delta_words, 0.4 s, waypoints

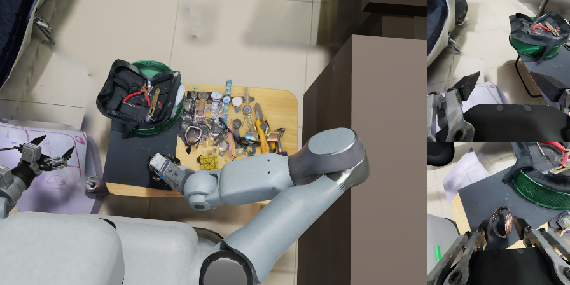R -194 1074 138, -55 76 35, 54 0 84, 46. L -492 1012 199, 29 61 74, 93 -1 -36, 101. Camera 1120, 0 98 19, 100 0 0

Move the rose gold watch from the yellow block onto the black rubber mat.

R left 2 down 24 near 1 tipaway 0 open 24
